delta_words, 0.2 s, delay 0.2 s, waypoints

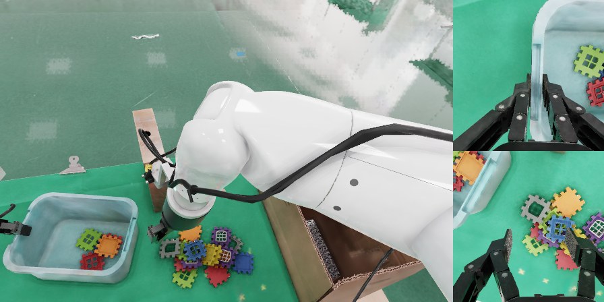R -61 590 248, -18 97 16, 83 6 56, 64. L -408 637 255, 7 95 31, 100 -7 -3, 13. Camera 745, 8 77 64, 100 -10 0

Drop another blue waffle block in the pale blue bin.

R right 34 down 34 away 1 tipnear 4 cw 6 tipright 3 open 1 L left 1 down 1 near 1 tipaway 0 close 10
